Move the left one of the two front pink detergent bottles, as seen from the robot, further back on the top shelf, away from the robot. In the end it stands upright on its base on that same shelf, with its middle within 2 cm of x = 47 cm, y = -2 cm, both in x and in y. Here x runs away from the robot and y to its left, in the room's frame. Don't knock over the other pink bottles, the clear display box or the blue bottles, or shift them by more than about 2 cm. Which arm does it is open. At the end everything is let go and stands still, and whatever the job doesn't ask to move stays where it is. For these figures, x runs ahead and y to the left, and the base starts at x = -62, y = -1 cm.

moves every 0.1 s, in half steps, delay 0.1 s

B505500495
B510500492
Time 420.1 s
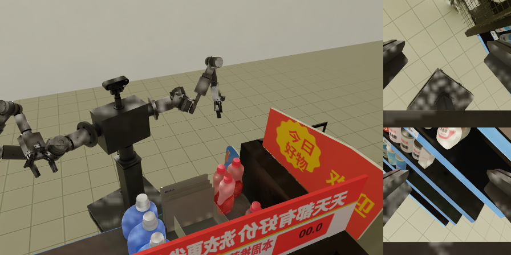C535 R340729486549562439453460421074e245716507 L549745637522596481480485403076e501712610 E500508

L500498497 B515499489
B518499487
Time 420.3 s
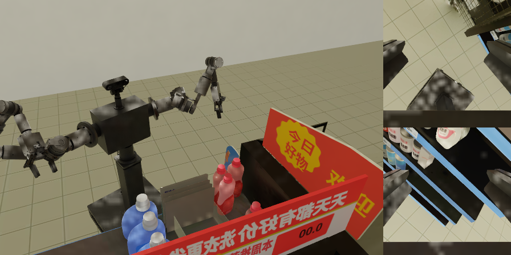C535 R340729486549562439453460421074e245716507 L549745635521596481479485403076e501712608 E500508

B520499486
B520499485
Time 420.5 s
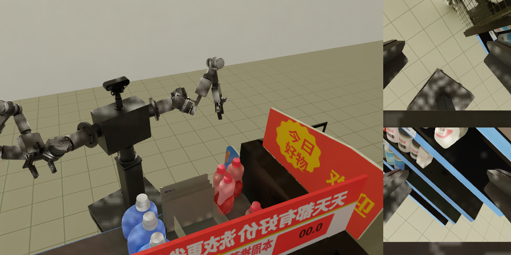C535 R339729485548562438452460422074e245716507 L551745631521596481478485404076e502712605 E500508

B520499485
B520498485
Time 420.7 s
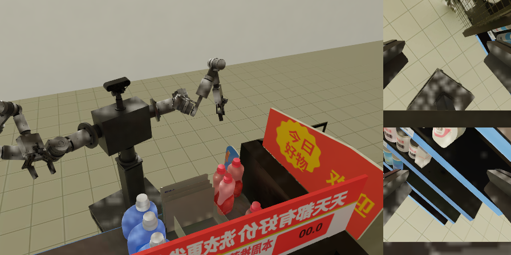C535 R338729483547562438451460423074e244716507 L552745627521596480477485404076e503712601 E500508

B520498484
B520498485
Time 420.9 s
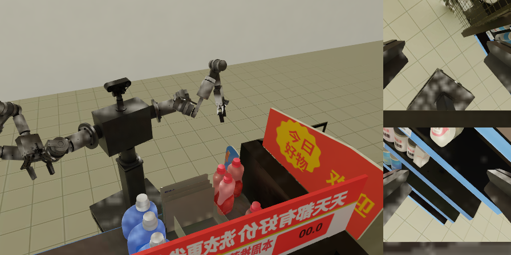C535 R337729482546562437449460424074e244716508 L554745622521596480475485404076e504712597 E500508

B520498485
B520498485
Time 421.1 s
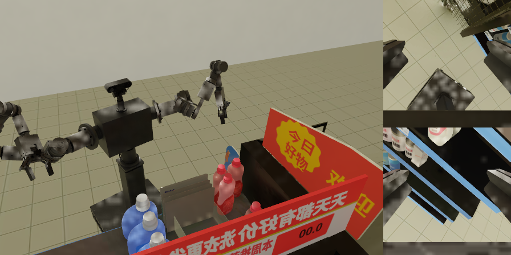C535 R337729481546562436448460424074e243716508 L554745618520596480474485404076e505712594 E500508

B520498485
B520498484
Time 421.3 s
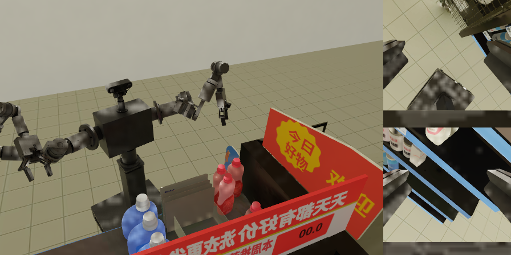C535 R336729479545562436447460425074e243716508 L556745613520596479473485405076e506712590 E500508

B520498484
B520498484
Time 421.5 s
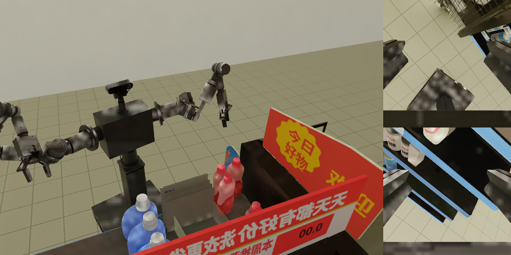C535 R335729478544562435446460426074e242716508 L556745610520596479472485405076e506712587 E500508

B520498484
B520498485
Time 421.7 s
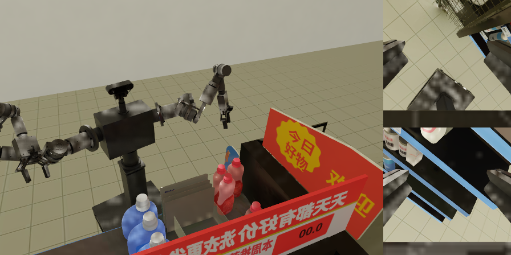C535 R334729477543562434445460426074e242716508 L557745605519596479470485406076e507712583 E500508

B520498485
B520497485
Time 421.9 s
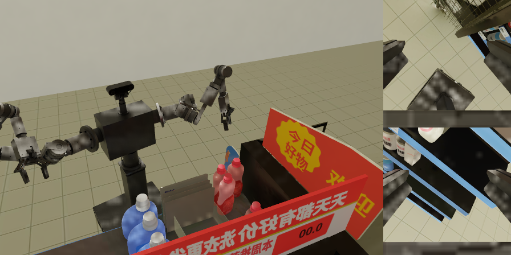C535 R333729476542562434444460427074e241716508 L558745601519596479469485406076e507712579 E500508

B520497485
B520498485
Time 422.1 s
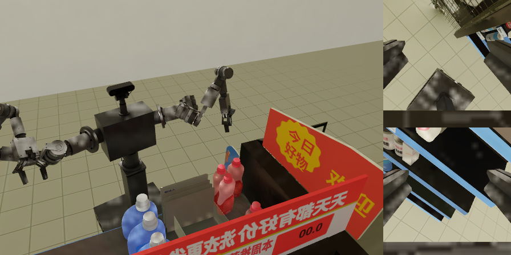C535 R332729474541562433443460428074e240716508 L559745595519596478467485407076e508712575 E500508

B520498485
B520498485
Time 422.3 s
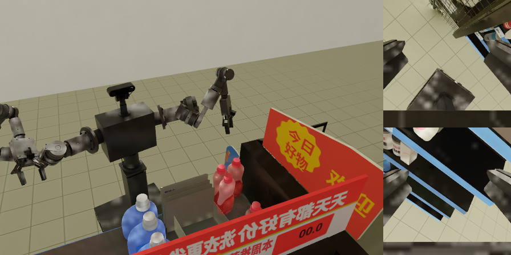C535 R331729473540562433442460429074e240716508 L559745592519596478466485407076e508712572 E500508

B520498485
B520498485
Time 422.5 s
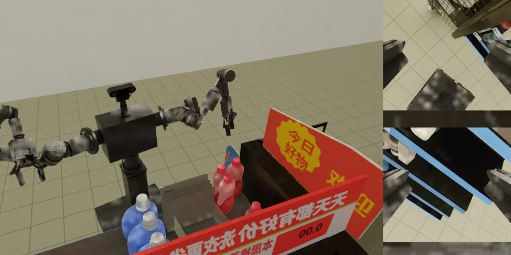C535 R330729472539562432441460430074e240716508 L560745588518596478465485407076e508712568 E500508

B520498484
B520498484
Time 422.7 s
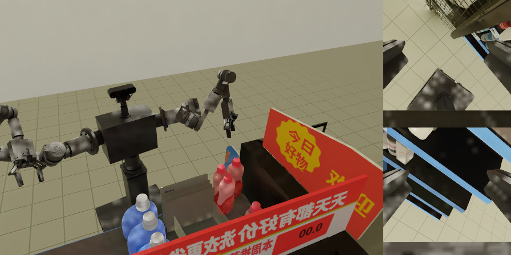C535 R329729471538562432440460430074e239716508 L561745583518596478464485408076e509712565 E500508

B520498484
B520498485
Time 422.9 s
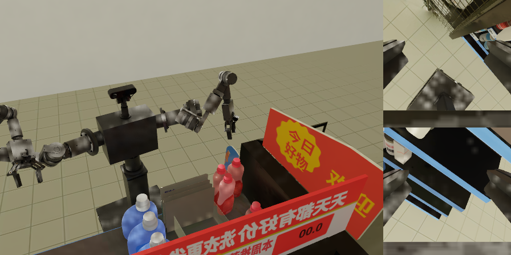C535 R328729470537562431439460431074e238716508 L561745579518596477462485409076e509712561 E500508

B520498485
B520498485
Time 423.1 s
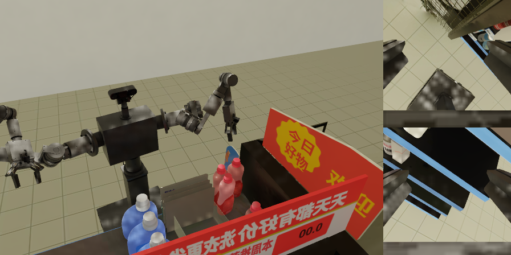C535 R327729469536562431438460432074e238716508 L561745574517596477461485409076e509712557 E500508

B520498485
B520498485
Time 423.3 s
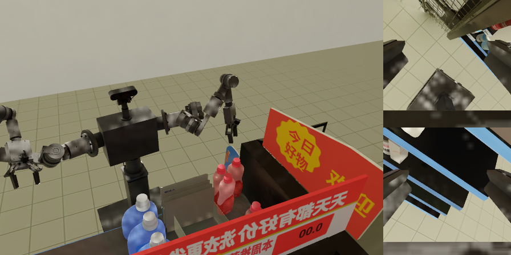C535 R326729467535562430437460433074e237716508 L562745570517596477460485410076e509712554 E500508

B520498484
B520498485
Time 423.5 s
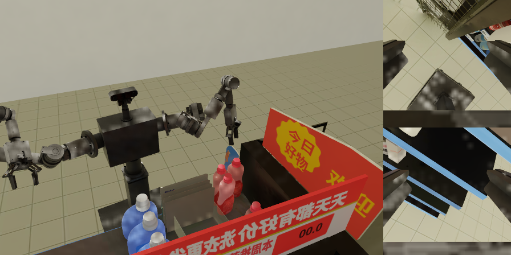C535 R324729466534562429436460434074e237716508 L562745564517596477458485410076e509712549 E500508

B520498485
B520498485
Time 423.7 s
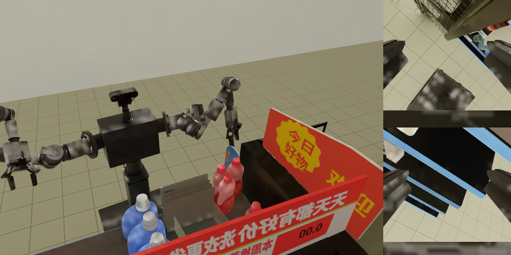C535 R323729465533562429436460435074e236716508 L562745561516596476457485411076e509712546 E500508

B520498485
B520498484
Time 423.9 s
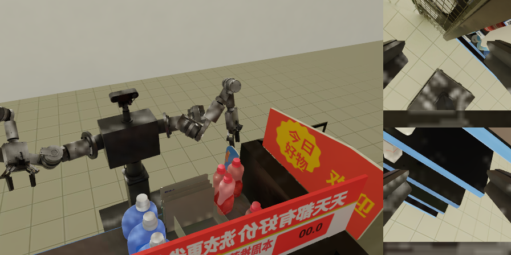C535 R322729464532562428434460436074e236716508 L563745555516596476456485412076e509712542 E500508

B515499488
B510499492
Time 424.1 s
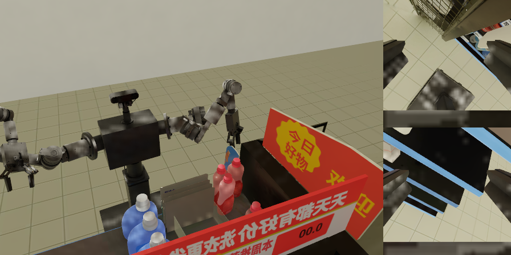C535 R321729463531562428434460437074e235716509 L563745552516596476455485412076e509712539 E500508

B505499496
hold
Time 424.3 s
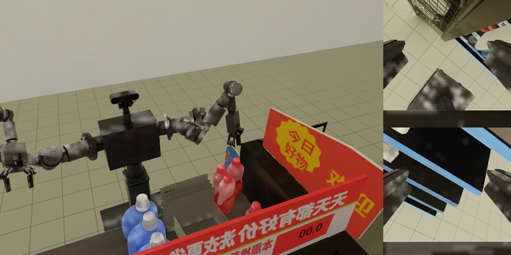C535 R321729463531562428433460437074e235716509 L563745550516596476454485412076e509712538 E500508

hold
hold
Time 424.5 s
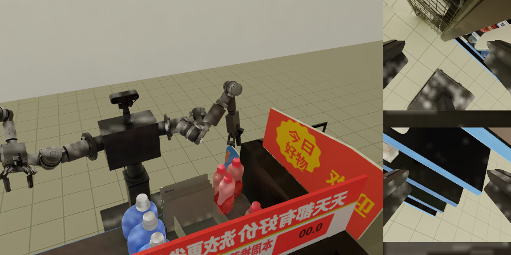C535 R320729463531562428433460437074e235716509 L562744550516596476454485413076e508711538 E500508

hold
L486484487497506497500
L471470476493510490500
L457452463489516484500e422478522
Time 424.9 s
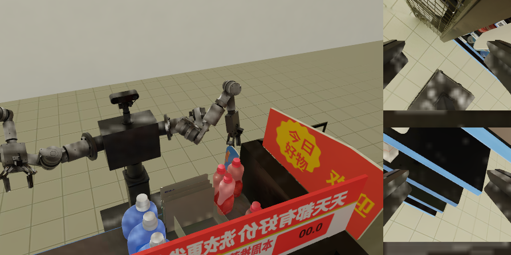C535 R320729463531562428433460437074e235716509 L560742548518595473451485414076e504710539 E500508

L447438452487520481500e408474529
L444434449487522481500
